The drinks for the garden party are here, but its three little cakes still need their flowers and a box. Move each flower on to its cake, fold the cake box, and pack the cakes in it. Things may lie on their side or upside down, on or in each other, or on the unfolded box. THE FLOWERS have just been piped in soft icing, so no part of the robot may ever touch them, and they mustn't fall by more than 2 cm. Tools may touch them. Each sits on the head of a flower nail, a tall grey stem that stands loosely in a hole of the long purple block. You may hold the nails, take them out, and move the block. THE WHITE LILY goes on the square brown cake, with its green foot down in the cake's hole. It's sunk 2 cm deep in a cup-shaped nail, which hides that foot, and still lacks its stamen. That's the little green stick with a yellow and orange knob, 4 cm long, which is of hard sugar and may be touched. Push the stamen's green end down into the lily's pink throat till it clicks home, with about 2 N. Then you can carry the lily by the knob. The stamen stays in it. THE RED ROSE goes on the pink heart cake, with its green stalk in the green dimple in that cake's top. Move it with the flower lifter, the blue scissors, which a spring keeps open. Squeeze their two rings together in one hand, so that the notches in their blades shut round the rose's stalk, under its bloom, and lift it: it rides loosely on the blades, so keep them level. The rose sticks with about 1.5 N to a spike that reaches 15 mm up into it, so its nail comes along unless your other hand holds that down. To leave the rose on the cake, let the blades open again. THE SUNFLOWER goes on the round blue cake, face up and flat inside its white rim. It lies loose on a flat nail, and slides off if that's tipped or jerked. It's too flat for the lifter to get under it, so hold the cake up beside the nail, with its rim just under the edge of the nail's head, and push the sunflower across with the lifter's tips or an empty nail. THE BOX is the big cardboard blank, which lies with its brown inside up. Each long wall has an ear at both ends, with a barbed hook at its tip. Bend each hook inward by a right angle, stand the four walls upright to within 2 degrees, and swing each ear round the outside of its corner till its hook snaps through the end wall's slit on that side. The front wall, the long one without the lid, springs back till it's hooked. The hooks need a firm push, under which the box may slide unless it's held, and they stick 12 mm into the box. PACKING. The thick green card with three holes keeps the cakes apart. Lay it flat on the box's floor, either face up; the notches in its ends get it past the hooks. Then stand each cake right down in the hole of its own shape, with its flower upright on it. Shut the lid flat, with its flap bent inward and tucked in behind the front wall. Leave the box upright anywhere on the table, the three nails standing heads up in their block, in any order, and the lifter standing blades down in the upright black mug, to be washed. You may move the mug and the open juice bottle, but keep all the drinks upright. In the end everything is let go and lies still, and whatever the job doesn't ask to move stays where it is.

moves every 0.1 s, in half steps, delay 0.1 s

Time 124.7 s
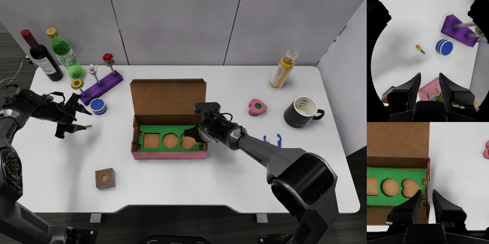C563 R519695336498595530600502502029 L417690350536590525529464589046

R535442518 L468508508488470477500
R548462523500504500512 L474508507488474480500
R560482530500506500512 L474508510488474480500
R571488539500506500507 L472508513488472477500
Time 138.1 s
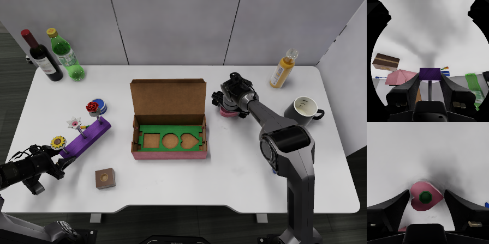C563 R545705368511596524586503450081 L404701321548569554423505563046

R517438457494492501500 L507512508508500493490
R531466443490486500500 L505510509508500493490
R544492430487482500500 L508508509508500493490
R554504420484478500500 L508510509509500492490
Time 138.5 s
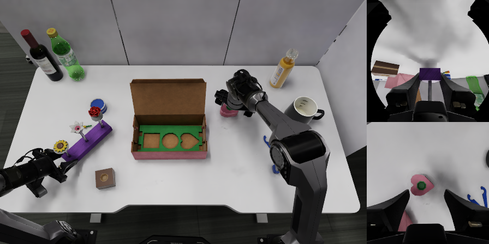C563 R548697359510597522590501457081 L404705321548569554423504563046

R541504446490484502500 L508502509508500491490
R540502450493484502500 L510500510508500491490
R542500444495482503500 L510500510508500491490
R549502432492478504500 L510502510509500492490
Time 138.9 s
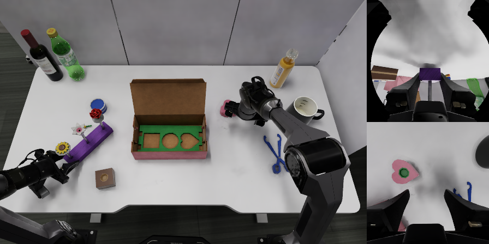C563 R555697349507598517594499466081 L404708321548569554422504563046

R539502449493484502500 L508498509508502493490
R539502449493482502500 L509496508508502493490
R544502443493480502500 L507496503505500494490
R551504430492478504500 L506500502502500494490
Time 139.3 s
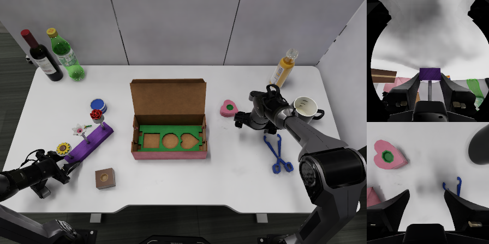C563 R563697340505599513597498477081 L404710321548568555422503563046

R539504449493484502500 L506498502
R537504448493484502500 L504502501501500496490
R541502443493482502500 L503504500500500497490
R551502430490478502500 L501506498
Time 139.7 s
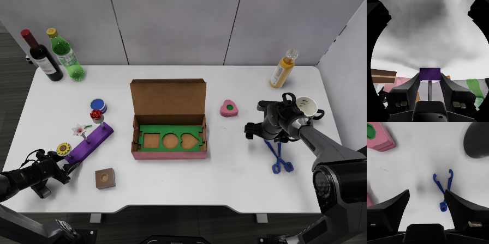C563 R570698331504600509599498487081 L404710321548568555422504563046

R537502448492484504500 L501506498
R538504446492482504500 L501506498
R538504443492482504500 L501506498
R539504439492482504500 L501506498
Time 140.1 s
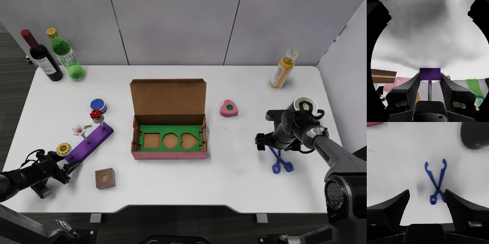C563 R577698322502600505600498498081 L404710321548568555422504563046

R533504447493486502500 L501506498
R522502463496490502500 L501506498
R518502468496492502500 L501506498
R515502471495494503500 L501506498
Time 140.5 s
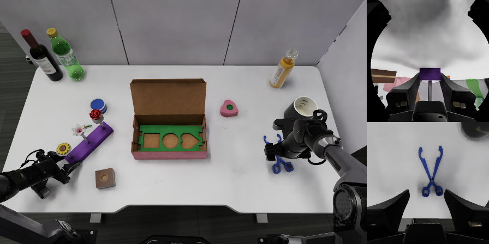C563 R581698316501600503600499506081 L404710321548568556422504562046

R515502471495494503500 L501506498
R511502473495496503500 L501506498
R510502475495496503500 L501506498
R509502476495496503500 L501506498
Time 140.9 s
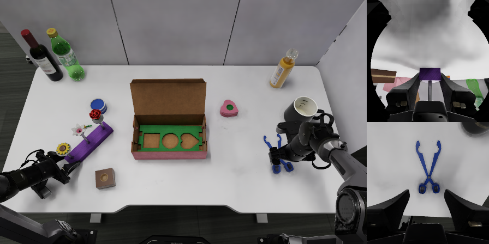C563 R584697313501600503600499510081 L404710321548568556422504562046

R507504475495496503500 L501506498
R508504473495498503500 L501506498
R505502478 L503506497497502500516
R501502483 L501506498497502500516
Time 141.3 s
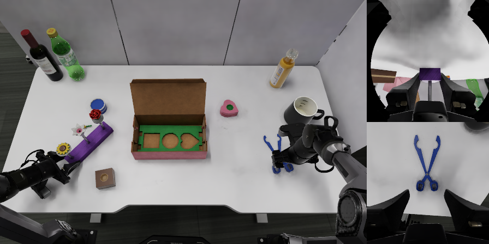C563 R586698311501600502599499512081 L404710321548568556422504562047

R498502486 L501506498497502500515
R497502488
R497502488
R497502488
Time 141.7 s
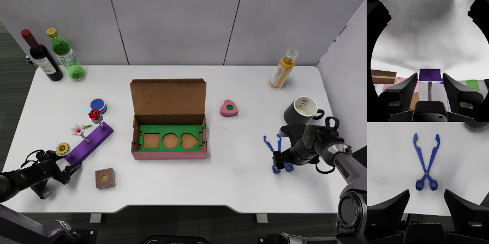C563 R586698311501600502599499512081 L404711321548568555422505562061

R497502488
R497502488
R497502488
R498502490
R498502493
hold
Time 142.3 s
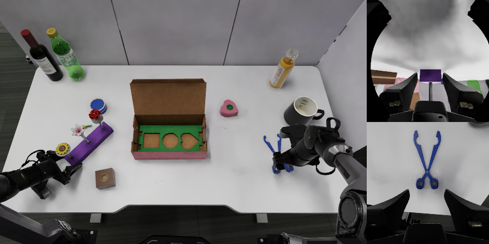C563 R586698310499600501599501511081 L404711321548568555422505563061

hold
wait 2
R501514498 L492484488
R501530498 L483466476
R502542501 L470446463
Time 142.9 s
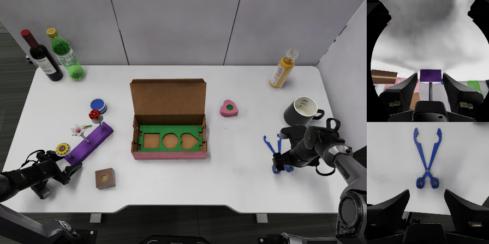C563 R585699309499600499599501511081 L403710320549569554423506563061

R503552505 L464432458
R504548508 L467434461
R504544508 L470432461503500505500
R502540510 L470426461504500511500
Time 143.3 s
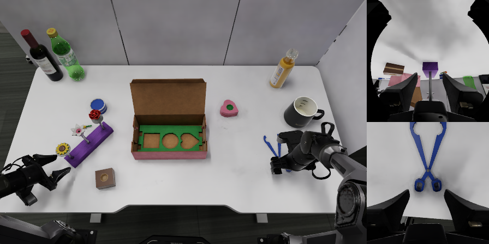C563 R585706308498600499599502511081 L398700313548569554422504563061

R504532508 L475436467504500511500
R502522507 L483444476508502522500
R502512507 L490450487511502534500
R502508507 L495454493513502544500
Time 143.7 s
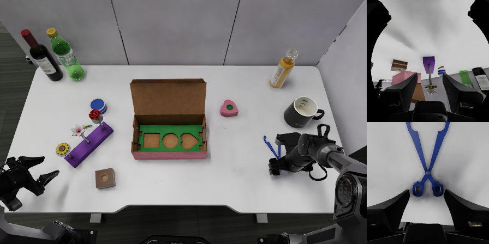C563 R585709309498600499599502511081 L393690310540573556423493564061

R502508504 L500464497514502547500
R502506504501498498494 L503470500512502548495
R502506504501498498494 L503470503514502550495
R502506507501498498488 L502468504514502550495
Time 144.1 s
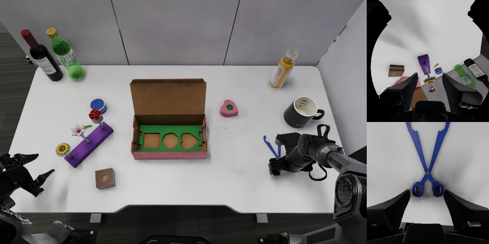C563 R585709309498600499599502511076 L393684309521577561429469563058

R501506506501498498488 L501468506516502551500
R502506504501498498488 L499468504516502547500
R503506505501498498488 L499468504516502544500
R502506507501498498488 L505468504510506542494
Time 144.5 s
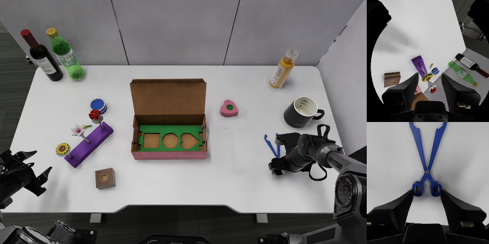C563 R585709309498600499599502511060 L394679310503575566441448562056

R501506506501498498488 L512468504506508541494
R502506504501498498488 L525476504491510531493
R502506507501498498488 L537484502477512520500
R502492504501498498488 L536490500470512512500
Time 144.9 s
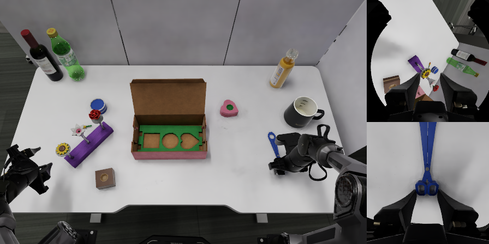C563 R585709309498600499599502511047 L400675311496577563456442569047

R502480504501498498488 L527488501474508507500
R502474504501498498494 L520492501479506504500
R502470507501498498494 L520496501483508502494
R501474508501498498494 L518498499486508504494
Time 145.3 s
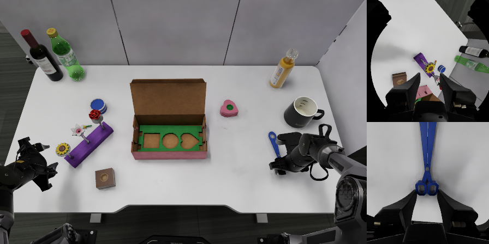C563 R586707308498600499599502511047 L404673312496585553462450578045

R501476508501498498504 L518500499488510506500
R501480508 L516500500489508504500
R501480508 L516500500489508504500
R502480510 L516498503489510504500
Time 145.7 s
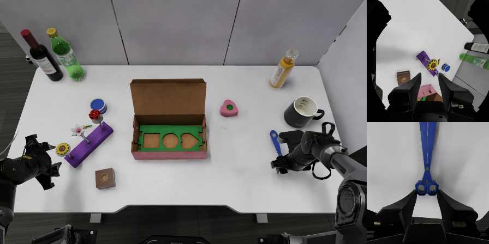C563 R586704308499600499599502511047 L407674312497588548468454583042

R502482510 L512498502492508504500
R501488508 L504498501496504502500
R501492508
R501494508
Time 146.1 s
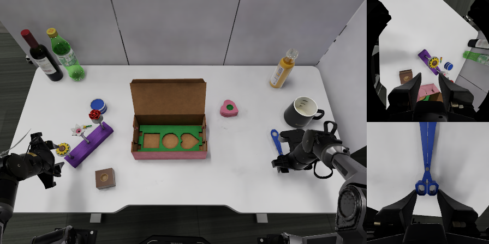C563 R586702308499600499599502511047 L409674312498589545470457585042

R502494510
R502494510
R502494510
R502494510
R501494508
R501496508
R501498506
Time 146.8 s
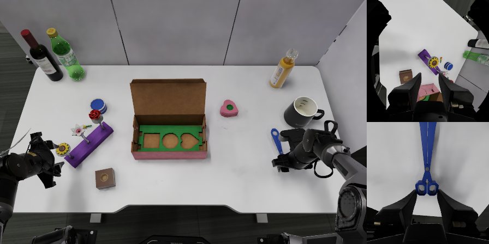C563 R586702309499600499599501511047 L409673312498589545470456585042

hold
hold
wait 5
R492500517500504500500 L514502501495512506500
R484500533500510500500 L528502500492522514500
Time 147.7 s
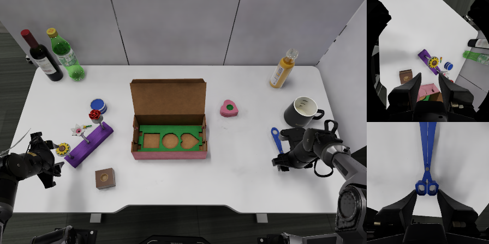C563 R586701310499600500599501511047 L409674312498590545473457586042

R472502554497516500500 L533502501493526518495
R466506568494522501500 L529502503499524517495
R465506566494522501500 L523500503502520514500
R469518557494520501500 L526500506512524517500
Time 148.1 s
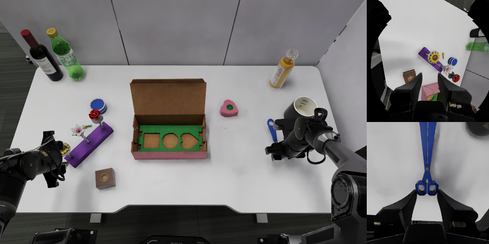C563 R581701321499600500600501503047 L415674312496591542491458590038

R474530548494518501500 L531500507519528521500
R485540529496512499500 L533504506528530520500
R494542513497508500500 L532498505535530518500
R499530504 L531496507537528514495
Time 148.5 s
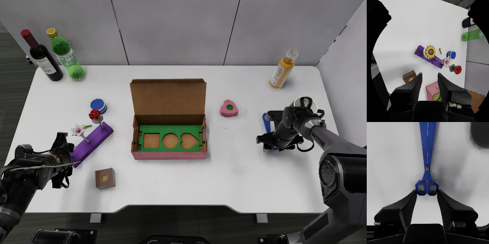C563 R577706326499600496600501496047 L420675313494585552512449585038

R502516504 L528496507540528511495
R503510503 L528496507541526510500
R503508500 L528496507541526510500
R503508500501504498538 L531496507539530508500
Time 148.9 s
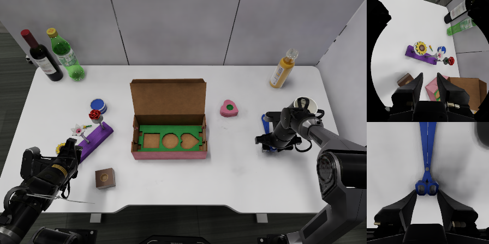C563 R577707327499600497600501496047 L424674314496572569529435570033

R503508500501504498538 L532496508538534507500
R503508500500502500525 L535500510535540508494
R501508498500502500506 L536504513534542509494
R501508498 L529510518526538513495
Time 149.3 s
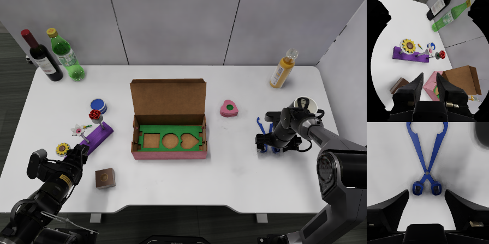C563 R577707327499600497600501495084 L428674316507558581544425550028

R501508498 L527512521519532518500
R501492498 L521520522511526522500
R501492498 L512520517507512521500
R501480498503502500500 L508526522507506526500
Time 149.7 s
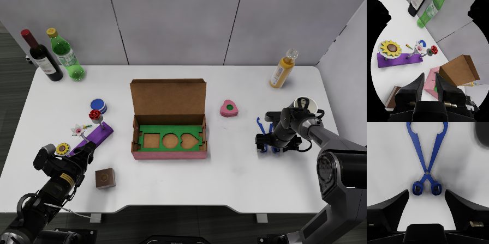C563 R577707327499600497600501495084 L432676320515553584560428535027

R502470501518502499500 L510526523509500528500
R500472500518502499500 L501524518509496528500
R501474498527502498500 L492526522510490536500
R500478503537502499500 L488526521503484544500
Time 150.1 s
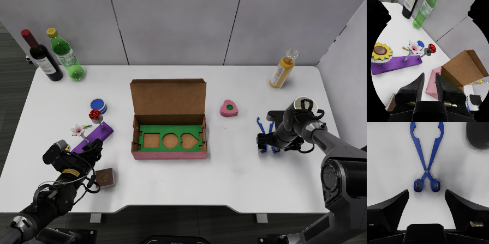C563 R577703327499600505600501495084 L435680323510552585569435531027

R501478506545502498500 L488524521498478547500
R502480507548502498500 L487520526494476549500
R501480508550502499500 L489518527494476549500
R501482506550500499500 L492522529494480552500
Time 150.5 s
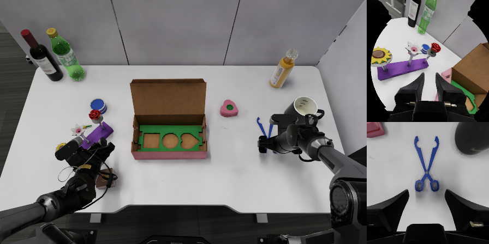C563 R577701326500596528600501495084 L436686327488555583581457540027

R501482506550502499500 L495524529496484553500
R503484503548502498500 L494524533499488553500
R504486501547502499500 L494526536503492551500
R500488500541500500500 L488526537504494539500
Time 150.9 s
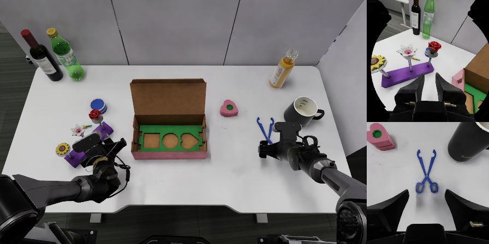C563 R577700325501586551600501496084 L436692333468551580587484546027

R499490502534500499500 L487522533504496527500
R504490501527504496500 L486516530505498517500
R507490501521506496500 L486512527506498512500
R504490501515504497500 L488504518504498508500
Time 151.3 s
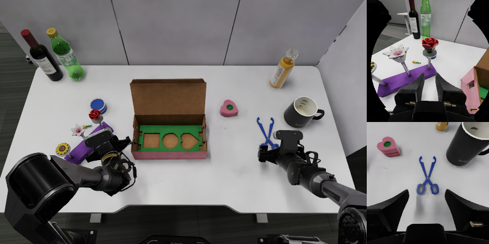C563 R577700324502578563600502495084 L435697338461547580589496546027

R502492501514502498500 L487502516505496504500
R503492500513502500500 L489500514504496501500
R503492500514502501500 L487502516504496501500
R501494498514502501500 L487502516506496499500
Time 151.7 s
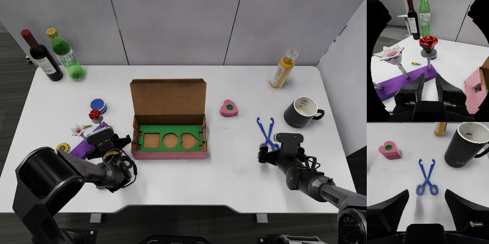C563 R577699324502574567600501495084 L434699340460546579589497546027

R501494498513500500500 L486504514506498499500
R503494500511502499500 L488502511506498499500
R503496500508502499500 L491498508506498499500
L492494504506496499500
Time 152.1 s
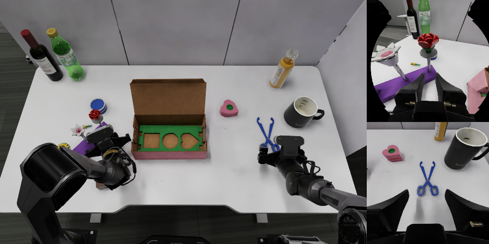C563 R577699323502571571600501496084 L433701342461546580589498546027

L492492504506496499500
R504502498 L492490504506496499500
R504502498 L492490501506496499500
L492492501506496499500
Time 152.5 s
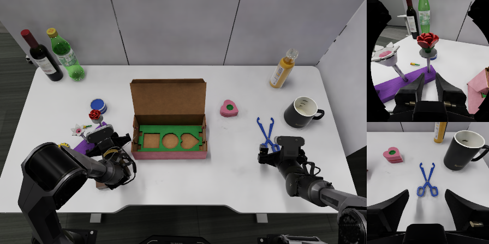C563 R577698324502570572600501495084 L434701342461546580589497546027

L492492501506496499500
L492492501506496499500
L492492501506496499500
L492492501506496499500
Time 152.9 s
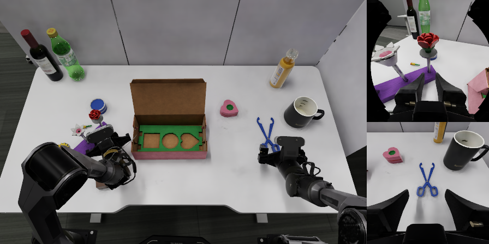C563 R577698323503569572600501495084 L433700342460545580589497546027

L494492501
L494494501
L494494501
L494494501
L494494501
L494494501
L494496501
L496496499
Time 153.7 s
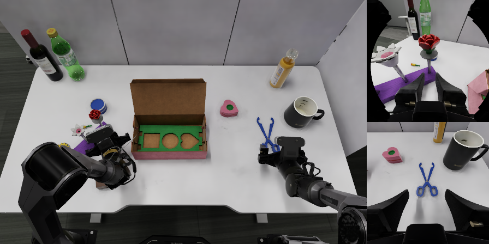C563 R577699323503569572600501495084 L433700342460544580588496547027

L497496500
hold
hold
R500514503
R501528506500498500500
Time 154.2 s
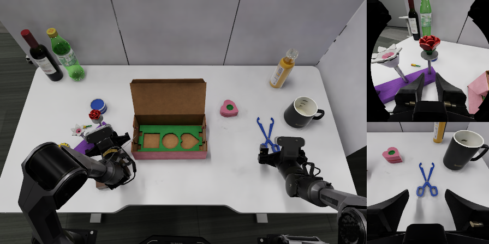C563 R577699323503570572600501495084 L433700342459544580588496547027

R502542514
R501548521
R500542526
R500534528
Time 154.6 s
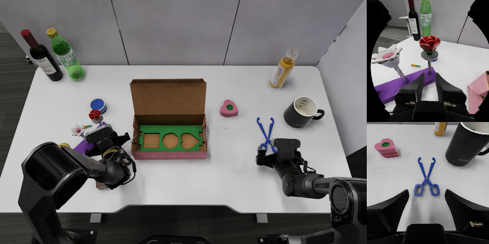C563 R577708325503571570600501496084 L433700343459544580588496547027

R501516524
R501502518
R500494513
R500494510
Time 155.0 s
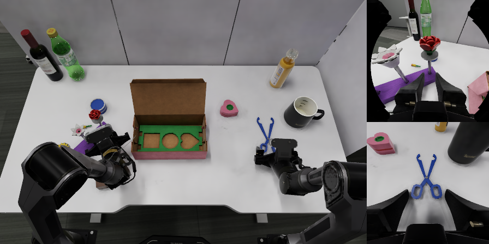C563 R577710326503571571600500496084 L433700343459544580588496547027

R500494510503498503494
R500494510503498503494
R498494509503498503488
R498494509503500503488
